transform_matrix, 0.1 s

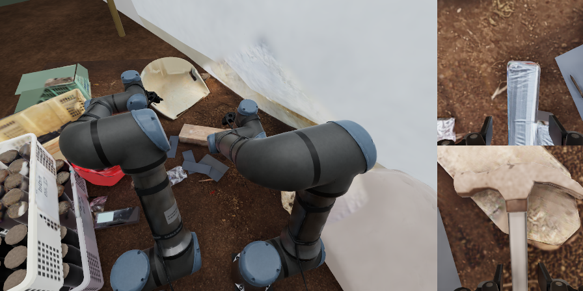R 553 -186 64, 16 10 -98, 53 -85 0, 40. L 678 250 97, -1 0 -100, -53 -85 1, 63. Camera -106 -62 919, 62 -4 -79, -7 -100 0
right matrix: 0.833 0.530 0.156 0.553 0.521 -0.848 0.097 -0.186 0.184 0.000 -0.983 0.064; gripper: 0.040
left matrix: 0.851 -0.526 -0.007 0.678 -0.526 -0.851 -0.004 0.250 -0.004 0.007 -1.000 0.097; gripper: 0.063

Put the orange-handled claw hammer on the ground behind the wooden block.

right matrix: 0.833 0.531 0.154 0.554 0.522 -0.847 0.096 -0.185 0.181 0.000 -0.983 0.047
left matrix: 0.851 -0.526 -0.007 0.678 -0.526 -0.851 -0.003 0.250 -0.004 0.006 -1.000 0.097
